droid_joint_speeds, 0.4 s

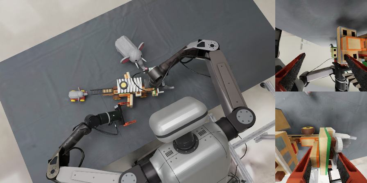R joints 29 159 -60 -13 -93 123, 345 -70 115, 1 -1 -100, -42 -91 0, 47. L joints -10 124 -58 -25 35 -112, 281 108 110, -18 -84 -50, 98 -22 1, 99. Camera 151 139 1281, 18 -10 -98, -49 -87 0

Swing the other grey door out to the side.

[0.00, 0.00, 0.00, 0.00, 0.00, 0.00, 0.65, 0.00, 0.00, 0.00, 0.01, 0.01, -0.02, 0.00]
